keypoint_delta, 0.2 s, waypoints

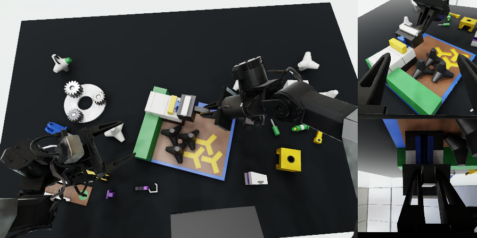R 75 579 206, -63 76 15, -24 -1 -97, 14. L -128 496 108, 89 9 44, 44 4 -90, 75. Camera 677, 0 95 30, 100 0 0

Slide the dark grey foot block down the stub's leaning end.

R500508500496500485503500513 L500500500502500496498500504
